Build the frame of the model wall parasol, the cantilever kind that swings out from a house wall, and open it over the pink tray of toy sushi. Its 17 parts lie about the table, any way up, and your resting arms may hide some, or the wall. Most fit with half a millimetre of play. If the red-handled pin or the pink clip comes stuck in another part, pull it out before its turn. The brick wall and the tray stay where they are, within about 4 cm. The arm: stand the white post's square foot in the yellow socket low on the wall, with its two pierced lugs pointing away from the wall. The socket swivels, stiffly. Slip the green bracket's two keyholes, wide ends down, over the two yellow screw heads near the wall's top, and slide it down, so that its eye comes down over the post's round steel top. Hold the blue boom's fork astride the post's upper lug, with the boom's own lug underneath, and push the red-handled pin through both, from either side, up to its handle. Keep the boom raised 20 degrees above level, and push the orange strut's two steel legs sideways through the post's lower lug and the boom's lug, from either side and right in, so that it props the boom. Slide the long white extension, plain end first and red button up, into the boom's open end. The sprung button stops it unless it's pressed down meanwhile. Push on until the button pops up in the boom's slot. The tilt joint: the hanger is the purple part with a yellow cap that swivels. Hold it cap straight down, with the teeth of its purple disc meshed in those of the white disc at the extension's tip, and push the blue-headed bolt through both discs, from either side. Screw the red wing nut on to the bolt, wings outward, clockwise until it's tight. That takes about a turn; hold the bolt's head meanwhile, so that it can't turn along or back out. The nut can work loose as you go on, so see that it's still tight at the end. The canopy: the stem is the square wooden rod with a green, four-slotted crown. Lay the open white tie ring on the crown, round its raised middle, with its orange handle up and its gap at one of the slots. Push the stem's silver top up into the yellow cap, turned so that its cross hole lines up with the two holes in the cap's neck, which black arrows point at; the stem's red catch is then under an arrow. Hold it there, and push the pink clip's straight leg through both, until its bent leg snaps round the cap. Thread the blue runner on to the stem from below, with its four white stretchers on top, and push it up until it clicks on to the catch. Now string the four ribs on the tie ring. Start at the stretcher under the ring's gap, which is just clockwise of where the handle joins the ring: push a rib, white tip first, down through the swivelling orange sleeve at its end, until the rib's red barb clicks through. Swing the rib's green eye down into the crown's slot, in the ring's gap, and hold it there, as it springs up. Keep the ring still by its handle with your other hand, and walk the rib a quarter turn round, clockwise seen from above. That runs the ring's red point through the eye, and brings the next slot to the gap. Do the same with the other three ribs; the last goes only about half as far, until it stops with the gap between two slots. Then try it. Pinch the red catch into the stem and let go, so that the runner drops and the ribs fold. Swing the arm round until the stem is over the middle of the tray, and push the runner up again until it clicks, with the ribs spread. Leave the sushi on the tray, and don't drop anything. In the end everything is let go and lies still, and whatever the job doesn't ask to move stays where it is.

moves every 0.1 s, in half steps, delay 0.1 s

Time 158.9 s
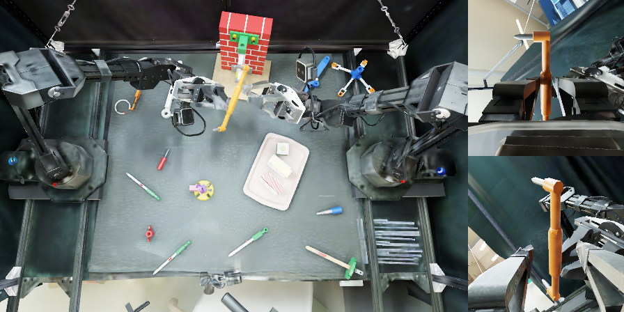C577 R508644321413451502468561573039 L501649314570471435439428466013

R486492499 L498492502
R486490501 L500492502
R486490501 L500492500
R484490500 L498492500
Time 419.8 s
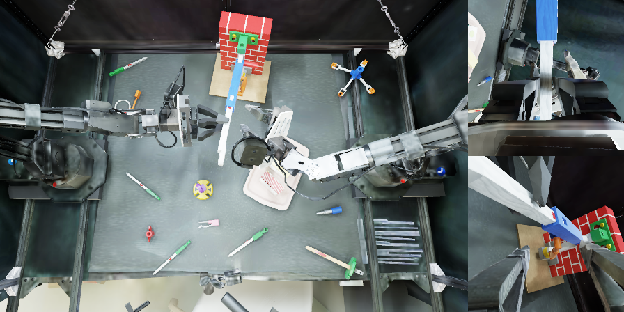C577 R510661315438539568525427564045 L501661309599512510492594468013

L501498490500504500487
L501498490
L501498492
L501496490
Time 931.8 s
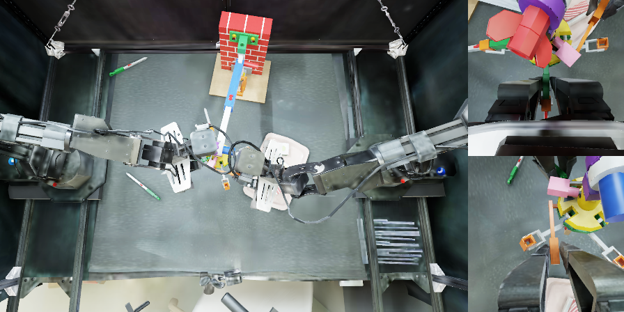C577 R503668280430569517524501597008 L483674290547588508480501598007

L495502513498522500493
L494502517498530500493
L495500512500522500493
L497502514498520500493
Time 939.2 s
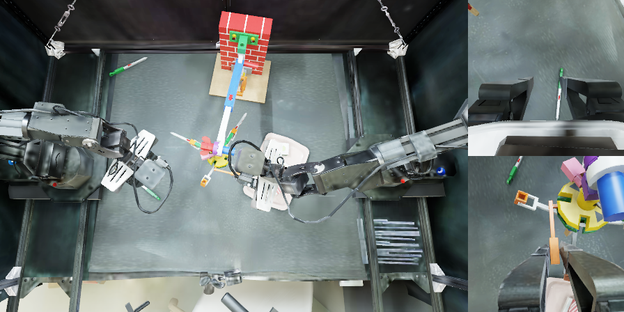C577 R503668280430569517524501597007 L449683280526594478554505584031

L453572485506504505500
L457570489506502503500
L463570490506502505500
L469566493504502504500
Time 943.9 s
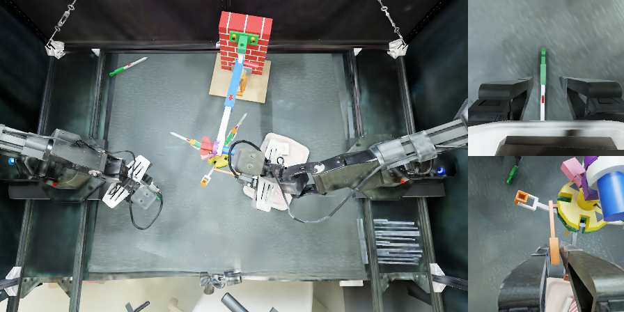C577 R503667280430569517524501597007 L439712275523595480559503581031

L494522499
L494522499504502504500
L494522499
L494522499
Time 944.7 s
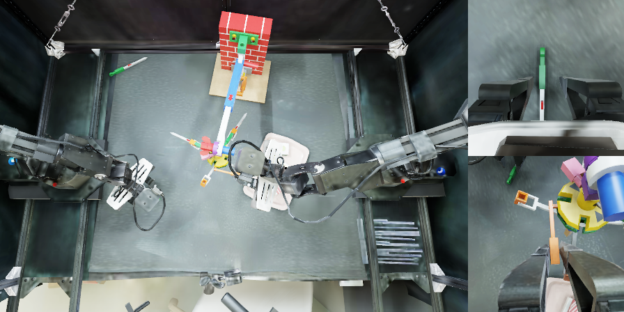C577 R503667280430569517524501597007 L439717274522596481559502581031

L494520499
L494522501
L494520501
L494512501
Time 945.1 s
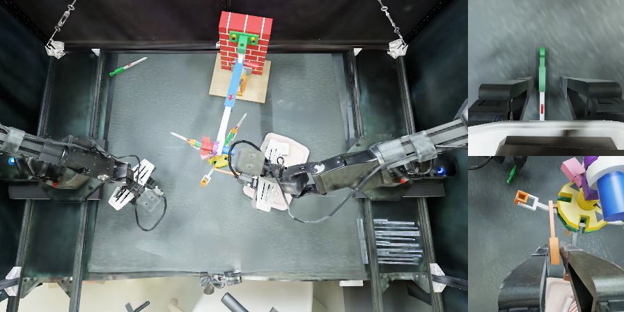C577 R503667280430569517524501597007 L439720274522596481559502580031

L500500500500500500500
L500500500
hold
hold
L500500500500500500469
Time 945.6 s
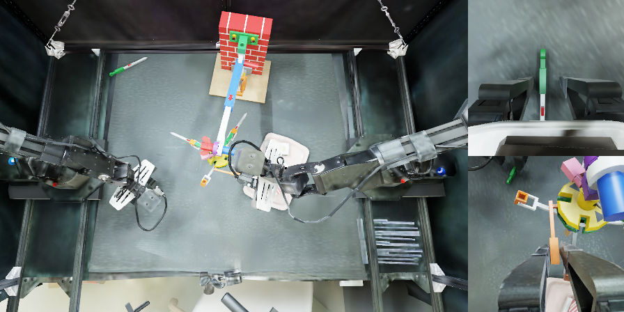C577 R503667280430569517524501597007 L439720274522596481559502581031

L500500502500500500469
L500502500500500500482
L500502500500500500493
L500500500500500500493
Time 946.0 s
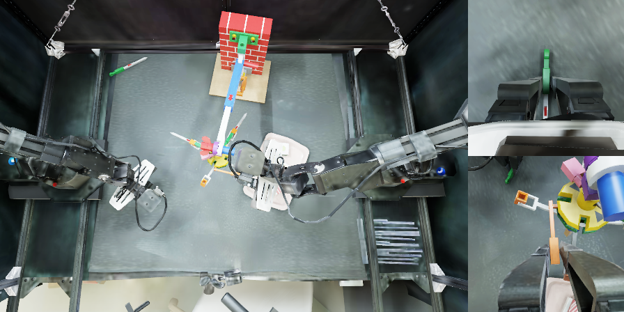C577 R503667280430569517524501597007 L439720274523596481559502581007

L498502500500500500493
L498502502
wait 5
L502474498
L508448497498500498493
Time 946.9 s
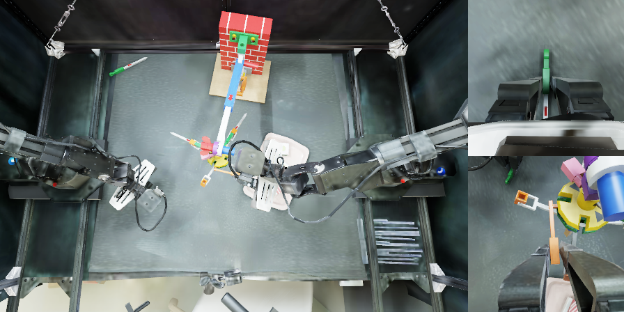C577 R503667280430569517524501597007 L439719274522596481559502581007

L517416496502500498493
L522396500508500501493
L535390514522494504493
L542392525531490507493
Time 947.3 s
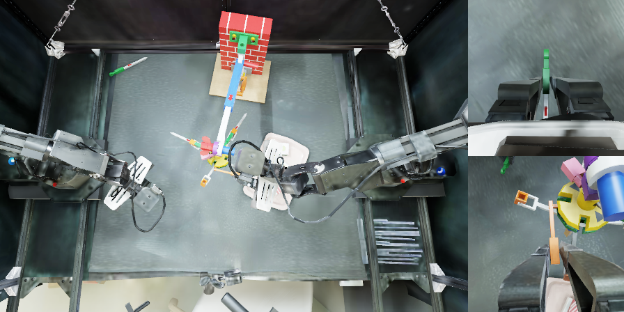C577 R503667280430569517524501597007 L442704275521597486557500582007

L549396533538484502493
L552398538539480496493
L552402538537476490493
L550406538536474488493
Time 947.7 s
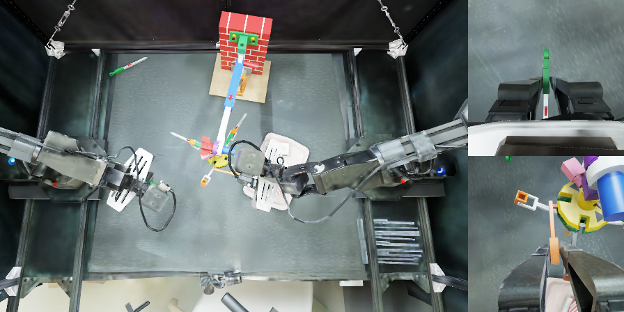C577 R503667280430569517524501597007 L449687281520597510545482587007

L549406535534472484493
L545406533532472479493
L541406531529470477493
L539406526525470474493
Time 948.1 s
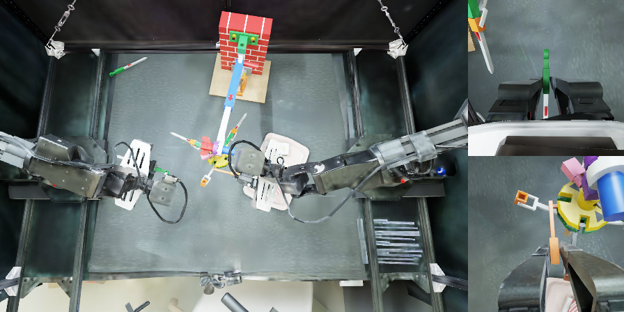C577 R503667280430569517524501597007 L455673287525591532527462588007

L537408526523470472493
L534412524523468472493
L530414523521468470493
L528416519520468468493
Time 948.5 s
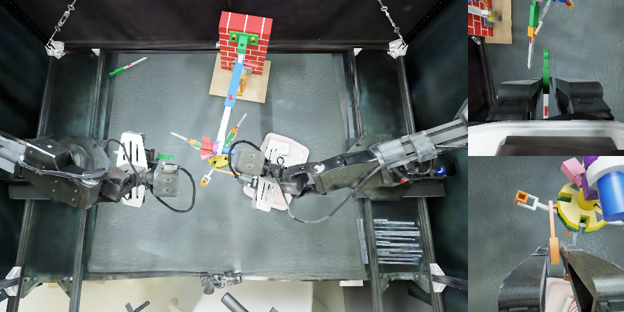C577 R503667280430569517524501597007 L459659292530582549503448586007

L526418519518468468493
L524420517516470465493
L523424514516470465493
L521426514514470463493
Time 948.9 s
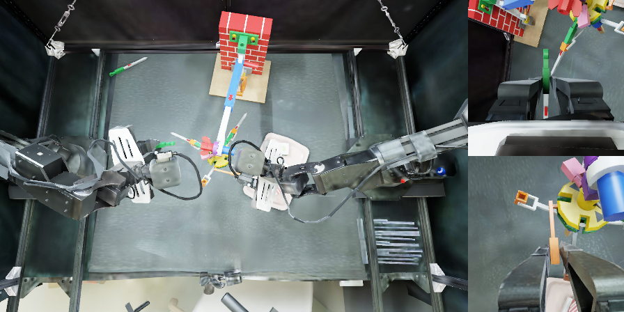C577 R503667280430569517524501597007 L463647295533572562477443579007

L521428512514470463493
L519432512512470463493
L519436510512470461493
L519440508512472461493
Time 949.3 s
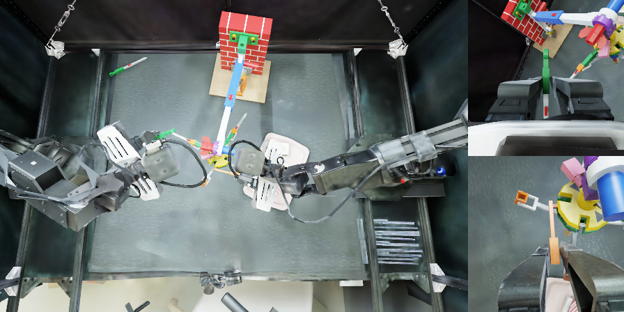C577 R503667280430569517524501597007 L465638297534560572453445569007

L520442504512474459493
L522446502512474459493
L524454501511476457493
L526460501511478457493
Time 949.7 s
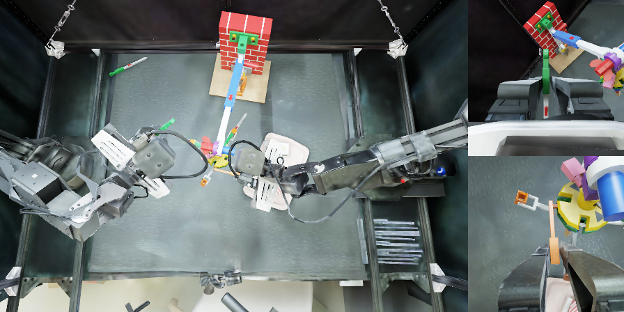C577 R503667280430569517524501597007 L468631298534548581431454556007

L534468498511480455493
L541478494513482453493
L549492493513486453493
L555500490513488453493
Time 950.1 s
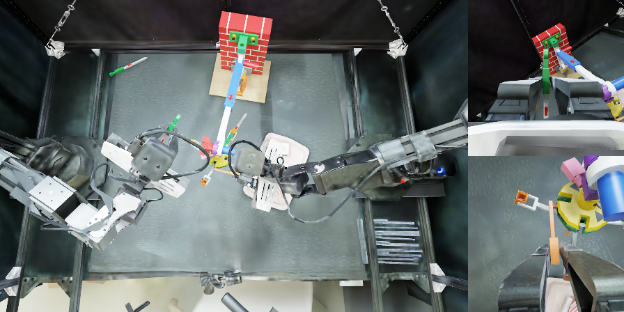C577 R503667280430569517524501597007 L475630297534535587416471545007

L560510486513492453493
L562516486513496453493
L541506492510498467493
L533508491509502475493
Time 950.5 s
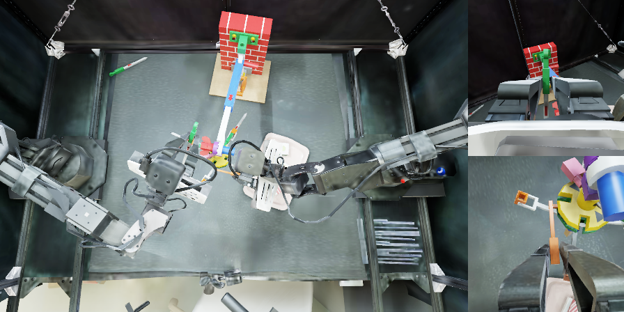C577 R503667280430569517524501597007 L484634294539521590410490541007

L529512489509502477493
L529514489506504479493
L521508492506504485493
L513506493505504490493
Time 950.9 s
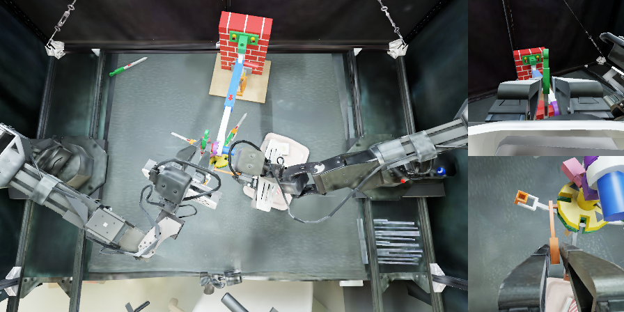C577 R503667280430569517524501597007 L489638293542515589410498543007

L509504491505504492493
L507504489505504494493
L505502487505504494493
L503500486503504494493
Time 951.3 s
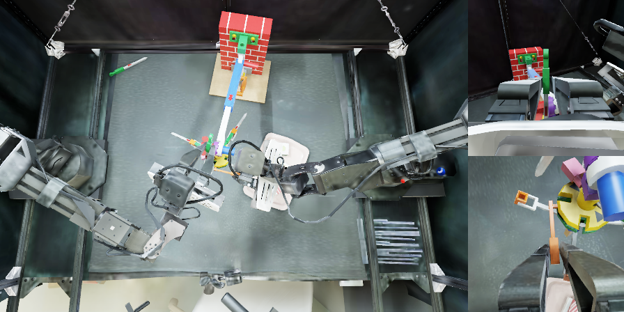C577 R503667280430569517524501597007 L491641292544513589410499544007

L503502486502506496493
L503500488502506496493
L501496490502504496493
L501492494
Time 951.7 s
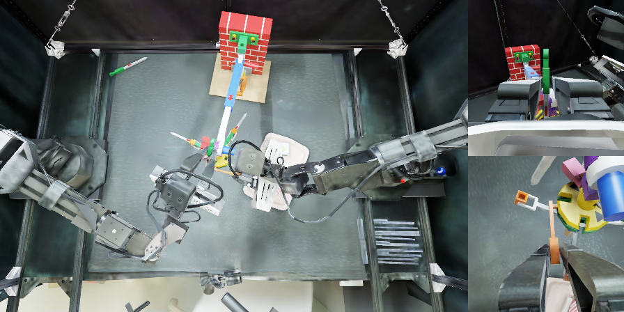C577 R503667280430569517524501597007 L491643290546514588411498546007

L501488494
L500488496
L500488498
L500488496
L500486496
L500486496503500494493
L498486496503500494493
L498486496503500494493
L500486498
L500484496503502494493
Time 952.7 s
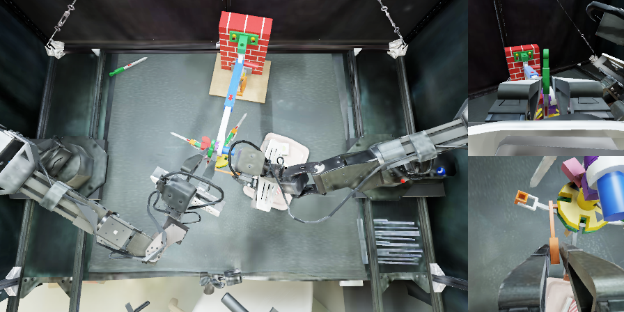C577 R503667280430569517524501597007 L491643290546513588411498546007

L500484498
L500484496
L500484498
L498486496
L498488498
L498490498
L498492502
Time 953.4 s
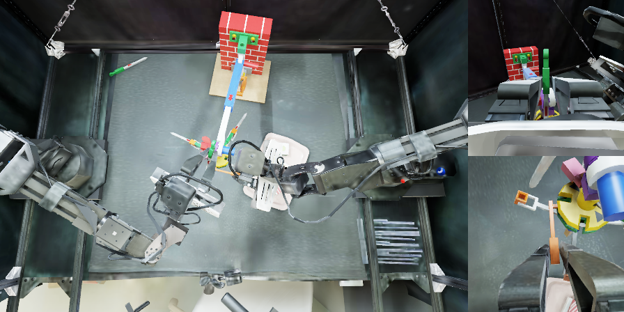C577 R503667280430569517524501597007 L492643289546512588412499547007

L498492502
L498494500
L498492500
L498492500
L498494500
L498494500
L494496497
L492500495
L491506493502500498493
L491508491
L491510489502502498493
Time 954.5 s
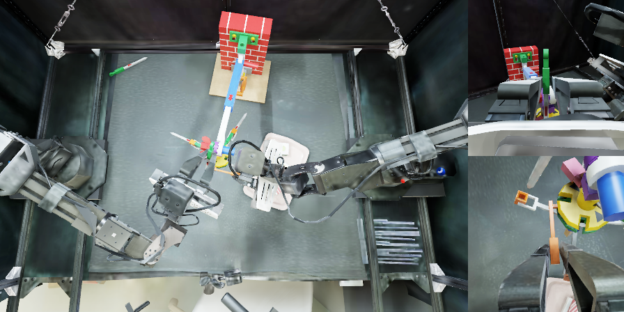C577 R503667280430569517524501597007 L491644288547511588412499547007

L493512491504502496493
L497508494
L496506496
L495508493
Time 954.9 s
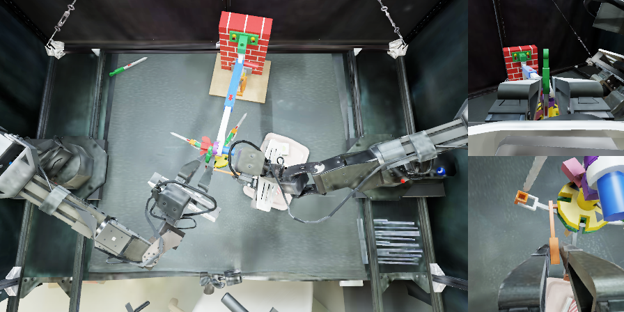C577 R503667280430569517524501597007 L490646287548510587412500548007

L494506495
L496502496
hold
L500498500
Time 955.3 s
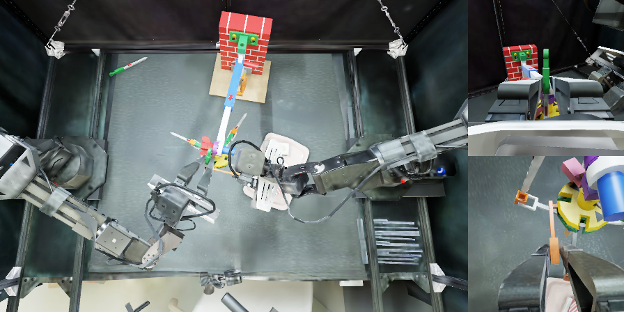C577 R503667280430569517524501597007 L490647287548509587412499548007

L502496500
L502494500
L502496500
L500494500
L500494500
L500494500
L500494500
L500494500
L502494500
L500494500
L500494500
L502496500
L502494500
L502494500
L500494500
L502494500
L502494502
L502494500
L500494500
L500494500
L500494500
L502494500
L502494500
L500494500
L502494500
L500494500
L500496500
L498500498
L498502500
L496504498
L496506498
L496508496
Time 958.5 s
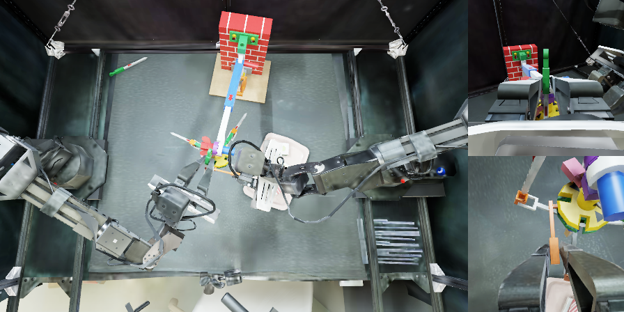C577 R503667280430569517524501597007 L489647286548509587412500548007

L496510496
L496510498
L496514496
L496516496
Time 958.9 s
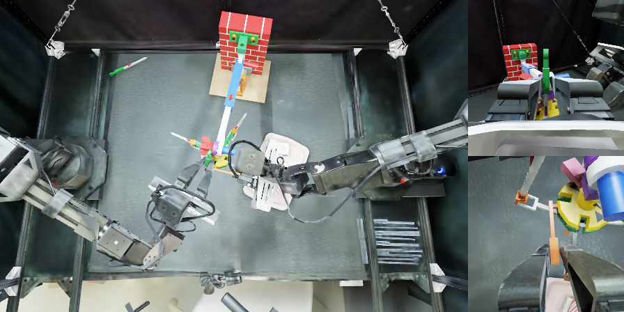C577 R503667280430569517524501597007 L489649286548509587412500548007

L496514496
L496514496498500502493
L496516496
L494514497
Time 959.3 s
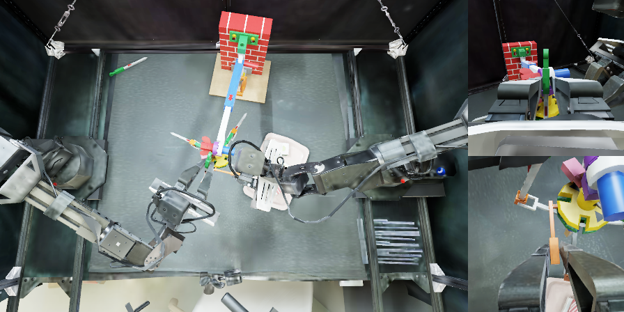C577 R503667280430569517524501597007 L489650285548509587412500548007

L494516495
L495516493
L496514496
L494514495
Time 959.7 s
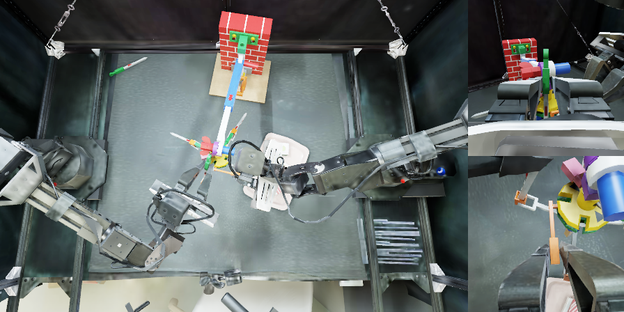C577 R503667280430569517524501597007 L489653285548510587412500548007

L494516497
L494514497
L494514495498500502493
L494516495
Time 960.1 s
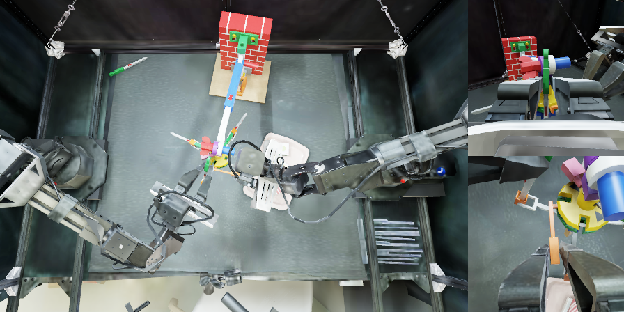C577 R503667280430569517524501597007 L488655284548510587412500548007

L496514496
L496508496
L496504498
hold
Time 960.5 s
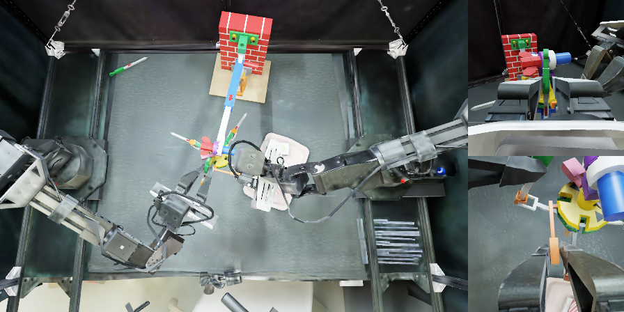C577 R503667280430569517524501597007 L488657284548511587412500548007

hold
L498504498
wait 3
L498500500
L496502500
L496508498
L494512495
L497512494
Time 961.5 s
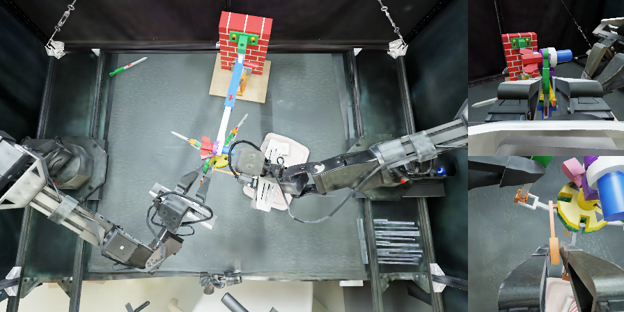C577 R503667280430569517524501597007 L488658283548511587412500548007

L497512494
L495514493
L495512493
L497512494
